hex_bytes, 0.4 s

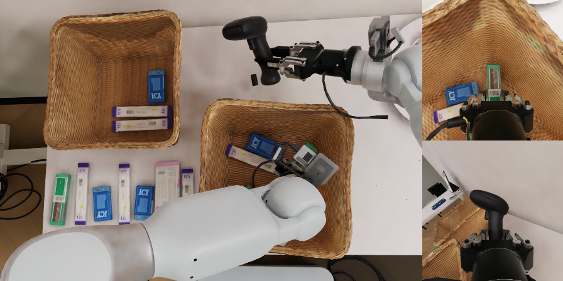R 35 725 288, -87 40 29, 48 52 71, 35. L 112 867 62, 13 95 28, 78 7 -62, 34. Camera 905, -10 98 15, 99 10 0

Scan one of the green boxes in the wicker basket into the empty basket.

800800800800800800FFF9A375336373B9686DAAB7
